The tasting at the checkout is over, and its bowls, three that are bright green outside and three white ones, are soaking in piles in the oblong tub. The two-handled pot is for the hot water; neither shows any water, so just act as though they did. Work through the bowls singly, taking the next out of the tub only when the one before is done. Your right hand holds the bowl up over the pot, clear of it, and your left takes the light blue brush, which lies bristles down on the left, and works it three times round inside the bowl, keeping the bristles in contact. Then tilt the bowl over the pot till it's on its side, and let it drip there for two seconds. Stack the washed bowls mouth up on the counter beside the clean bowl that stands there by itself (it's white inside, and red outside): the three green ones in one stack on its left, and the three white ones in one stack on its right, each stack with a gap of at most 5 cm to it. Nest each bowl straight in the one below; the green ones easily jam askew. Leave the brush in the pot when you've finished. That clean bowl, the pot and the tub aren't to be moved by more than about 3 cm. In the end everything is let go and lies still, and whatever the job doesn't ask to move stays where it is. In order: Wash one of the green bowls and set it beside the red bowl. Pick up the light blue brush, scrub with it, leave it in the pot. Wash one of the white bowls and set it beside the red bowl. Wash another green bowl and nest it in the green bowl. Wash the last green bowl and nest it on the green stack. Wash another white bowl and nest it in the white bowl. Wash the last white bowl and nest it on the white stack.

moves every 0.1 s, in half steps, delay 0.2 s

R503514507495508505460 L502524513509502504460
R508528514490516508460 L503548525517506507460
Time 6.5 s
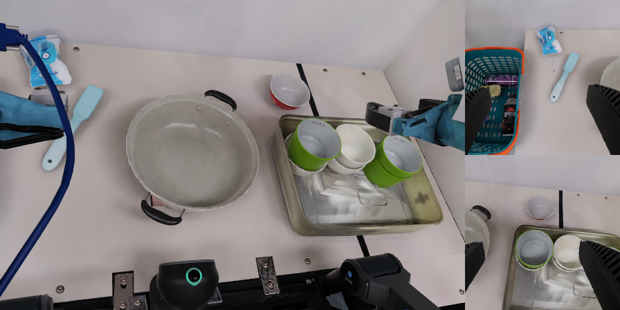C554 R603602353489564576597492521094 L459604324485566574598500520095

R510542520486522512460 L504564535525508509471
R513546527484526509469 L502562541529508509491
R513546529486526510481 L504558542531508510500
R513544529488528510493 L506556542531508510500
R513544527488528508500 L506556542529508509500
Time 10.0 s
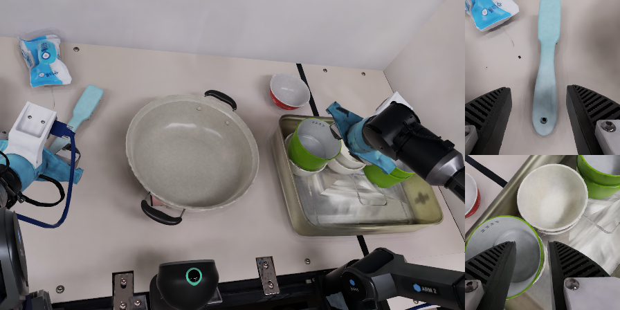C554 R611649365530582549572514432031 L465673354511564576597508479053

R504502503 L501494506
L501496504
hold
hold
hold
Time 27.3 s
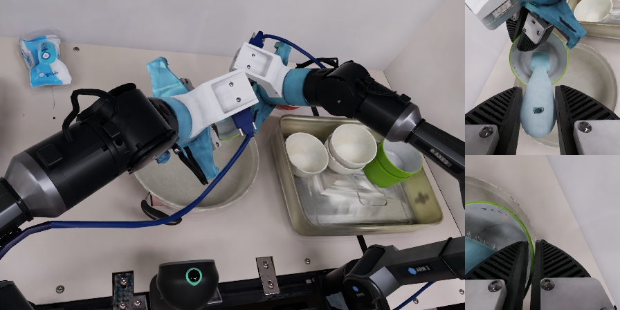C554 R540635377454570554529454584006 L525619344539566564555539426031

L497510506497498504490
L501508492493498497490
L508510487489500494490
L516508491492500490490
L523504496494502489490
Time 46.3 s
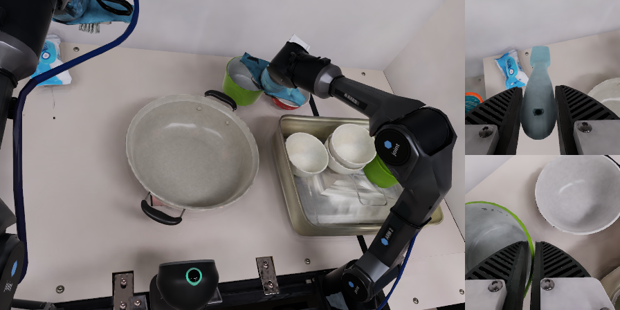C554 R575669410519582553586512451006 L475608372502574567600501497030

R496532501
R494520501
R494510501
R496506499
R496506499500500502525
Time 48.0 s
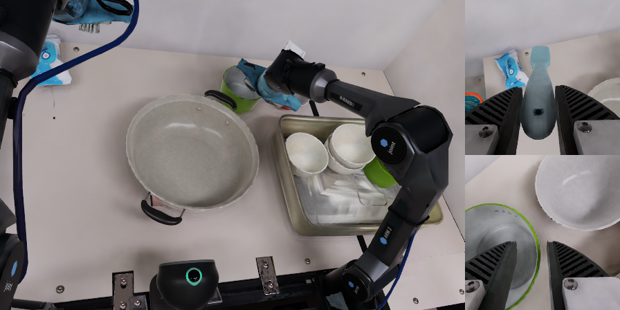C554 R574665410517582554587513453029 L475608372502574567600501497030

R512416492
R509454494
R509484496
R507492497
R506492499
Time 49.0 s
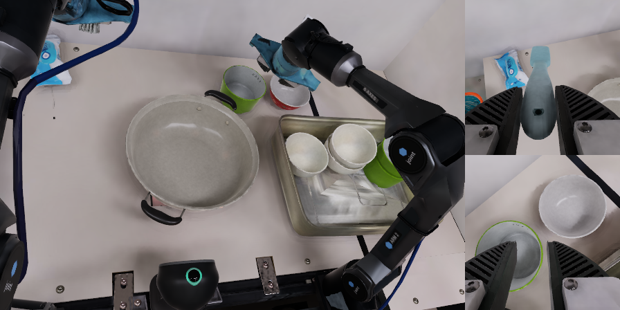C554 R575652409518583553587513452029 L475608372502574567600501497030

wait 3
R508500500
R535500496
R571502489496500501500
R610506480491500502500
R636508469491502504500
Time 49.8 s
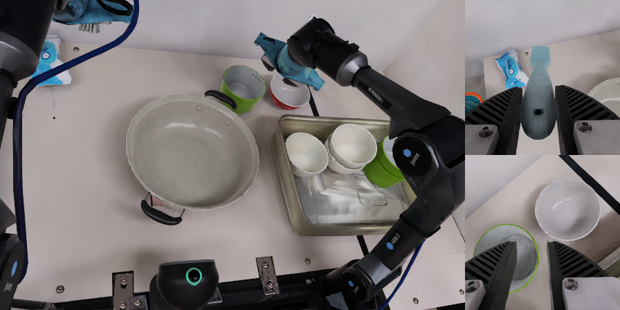C554 R583651408518583552586512450029 L475608372502574567600501497030

R651510453493502507500
R656510438497502507500
R654510425503504507500
R646510418507506505500
R632510413511508504500
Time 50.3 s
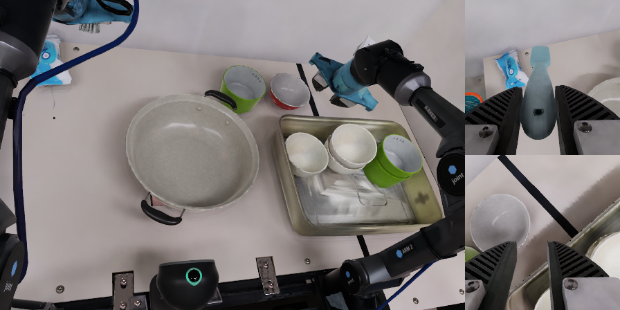C554 R613652397517586547583513446029 L475608372502574567600501497030

R614510412512508500500
R595512416515510497500
R576510429513510494500
R557510446513508494500
R535506468509504496500
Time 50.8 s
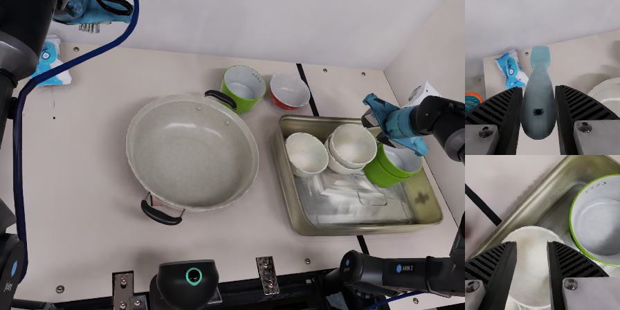C554 R637653378521583551578518440029 L475608372502574567600501497030

R516504489507502497500
R504500501
R501500504
R501502504
R501502504
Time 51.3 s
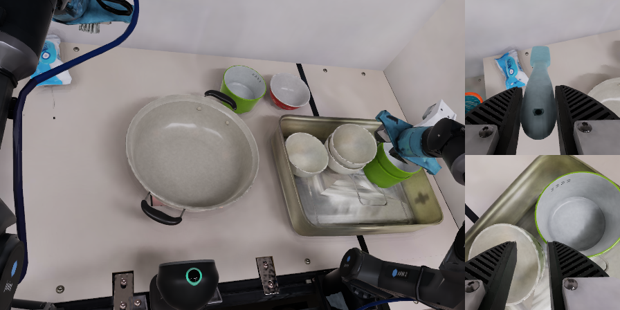C554 R642654373523581553577518439029 L475608372502574567600501497030

R501502504
R501502504
hold
hold
hold
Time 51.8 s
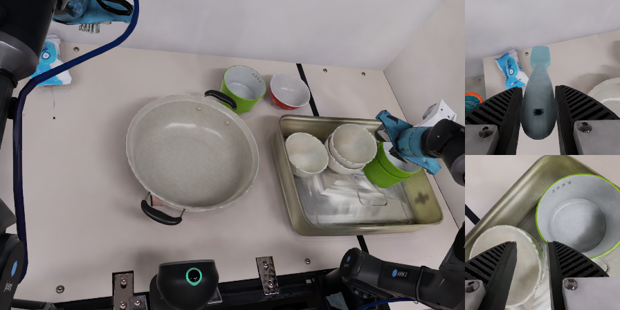C554 R642654374523580555577519439029 L475608372502574567600501497030

hold
R494530497
R491556496500498502500
R491564496
R492560500
R495542503
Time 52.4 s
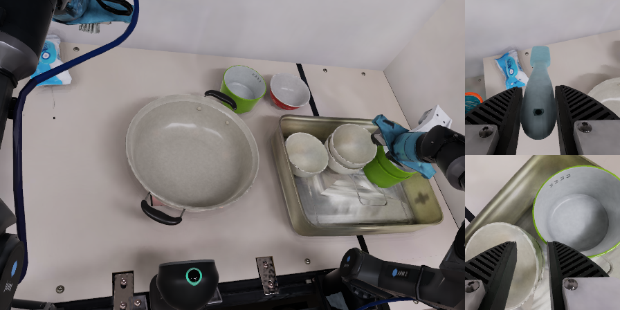C554 R641660373523580555577520439029 L475608372502574567600501497030

R494544499
R495540495494498501500
R496526499
R498514502
R498508502
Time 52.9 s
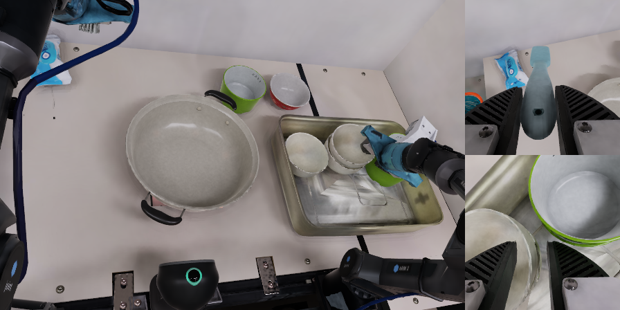C554 R641667373523580555577520439029 L475608372502574567600501497030

R498504502
R498504502
R498504500498496500471
R498504500498496500471
R498504502498496498484
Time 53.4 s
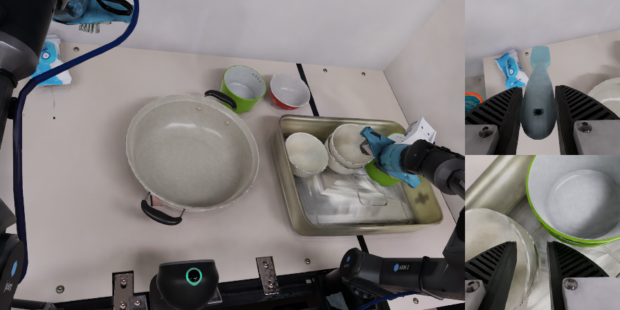C554 R641668373523580555578519440013 L475608372502574567600501497030

R498502502500500500492
R500498502502502500492
R500498500500500500492
R500482502
R500466502
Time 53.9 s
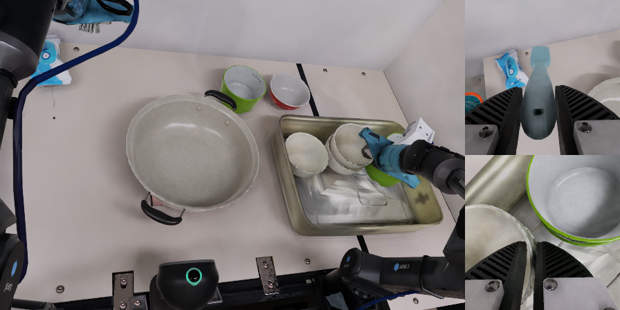C554 R641668373523581555578519440009 L475608372502574567600501497030

R500442500
R500420500
R501434504
R499456506
R499476506
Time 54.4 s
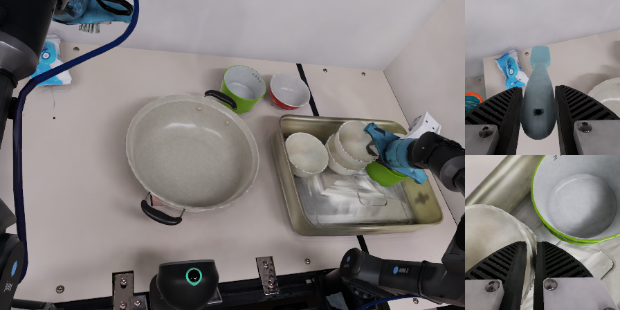C554 R641661372522582553579517440009 L475608372502574567600501497030

R499482504
R501480506506502501492
R500480508506502499492
R501482506
R501488504
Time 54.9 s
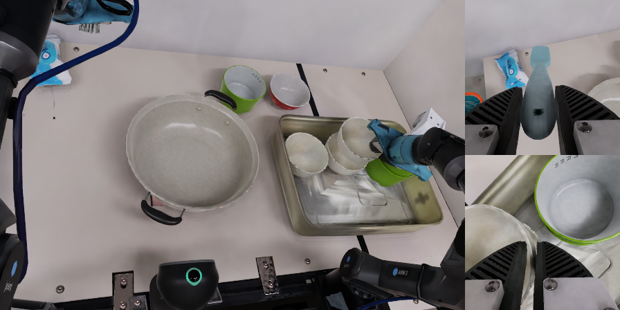C554 R640659372522582553578518440009 L475608372502574567600501497030

R502494502
hold
hold
hold
hold
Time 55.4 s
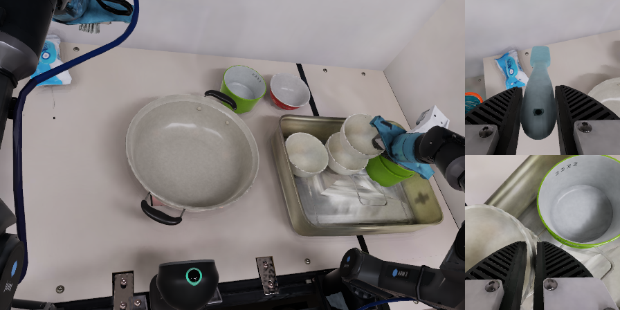C554 R641658373523581554578519440009 L475608372502574567600501497030

R479494514499484496492
R458488529500470492492
R442484538499460486492
R435484541499456486492
R432488538497456485492
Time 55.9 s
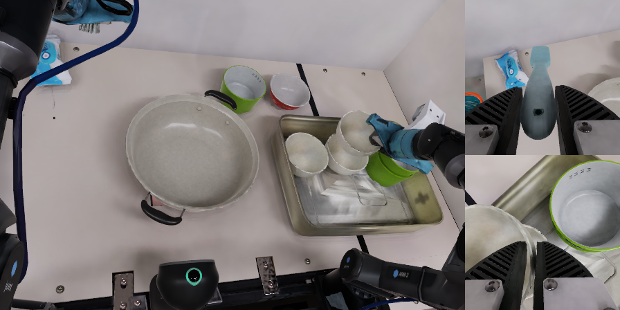C554 R634655378518579558587515453009 L475608372502574567600501497030

R432490536497454483492
R429490533497456485492
R427490529499456484492
R426490527499456484492
R424490524499456484492
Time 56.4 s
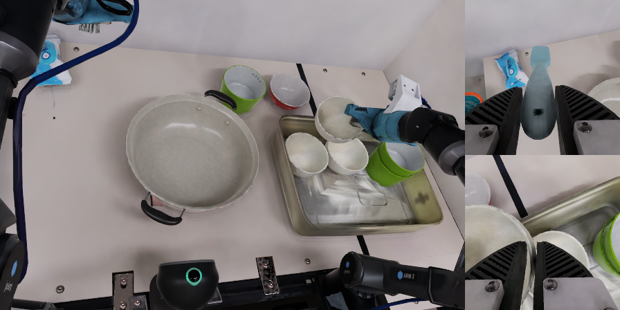C554 R621651384509578562598506479009 L475608372502574567600501497030

R425490522499456482492 L525500484501508504490
R423490518501456482492 L551498469500516508490
R447496512500470488492 L548500470501516506490
R447496510500470488492 L551500465500518508490
R439494509501466486492 L557504456500522510490
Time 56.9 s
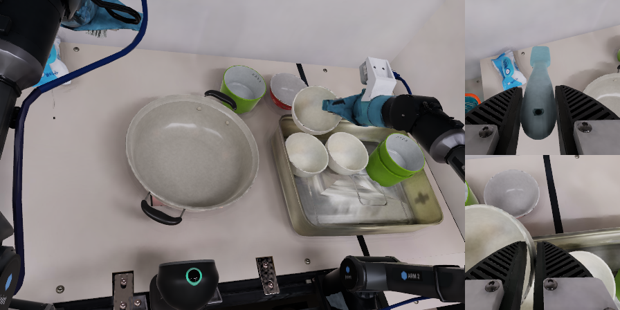C554 R605647389498576565599495510009 L481607368505573568599504489030

R452496507500472488492 L545504466498518510490
R442494505502470488492 L547504458500518510490
R434494506503466486492 L550504450502522513490
R420490503503460484492 L556506439501526514490
R414488500505456483492 L557504437503528515490
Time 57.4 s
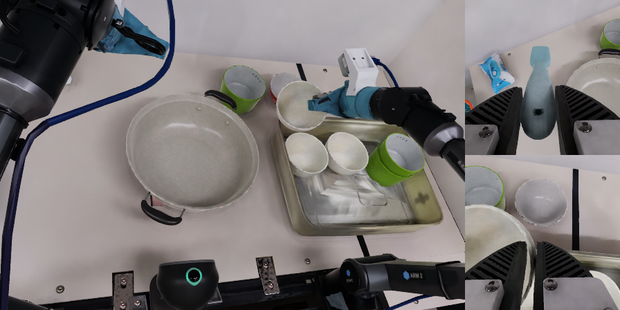C554 R595645390490575565595488528009 L490607361509573568597510477030

R413488496505456483492 L551506436503528515490
R414488494507456483492 L547506436505528515490
R442496495505470487492 L529506457502518511490
R442496493505470487492 L524506458504518511490
R435494490505466487492 L525506454504520511490
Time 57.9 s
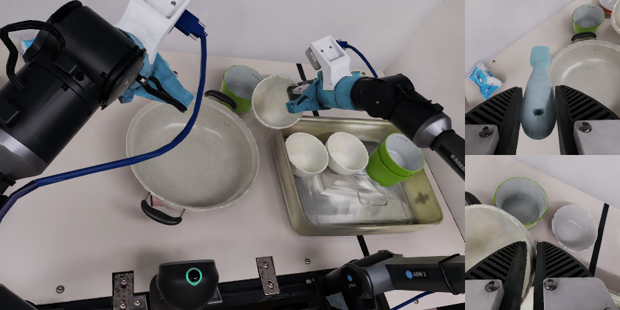C554 R577641389478574564581477554009 L501606349517571568589520458030

R450496493504474489492 L520508461504516509490
R441494487506470489492 L518506461504518509490
R432494483506468489492 L519506455506520509490
R446496486506472489492 L515506464504516509490
R440494483506470489492 L513506462506518509490
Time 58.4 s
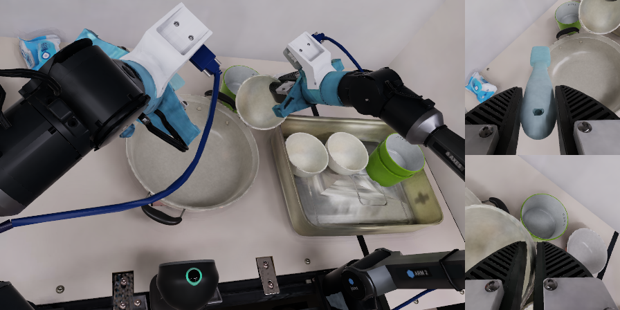C554 R566639387471573562568469567009 L506606340522569569581526448030

R435494480508468487492 L514508458506520509490
R448496484506474489492 L511508465507516507490
R441494477508470489492 L509508465507516507490
R436492472508468489492 L509508463508518510490
R449496478508474491492 L508508471507516507490
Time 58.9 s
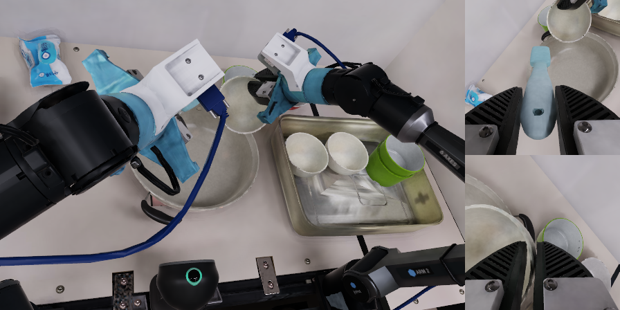C554 R552636383462571559549461578009 L509606332530566569571533438030

R442494473508470489492 L506508471509516508490
R437494468510468490492 L506508469509520508490
R448494476508474491492 L505506472509516506490
R468500486505484493492 L510512488507514505490
R489504496501494496492 L516518501507512505490
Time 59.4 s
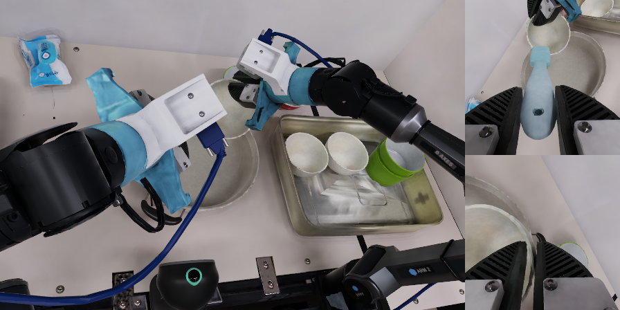C554 R541633377455570555531454583009 L511607325536563568562538432030

R498508502 L530532526505510505490
R500508502 L537536540506508501490
R499506504 L541536544
R497506504 L537536540
R498506502 L532534535
